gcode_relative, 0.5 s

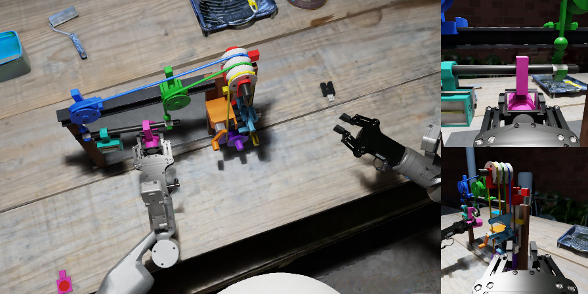R 396 -333 287, 73 66 17, 67 -74 0, 23. L 531 67 203, 96 -14 25, -15 -99 0, 44. Camera 119 34 1067, 37 -12 -92, -31 -95 0

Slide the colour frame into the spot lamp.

T1 G91 G1 X0.0 Y0.0 Z0.0 A0.0 B0.0 C0.0 S24.0
T2 G91 G1 X-0.4 Y0.0 Z-0.3 A0.0 B0.0 C0.0 S54.7
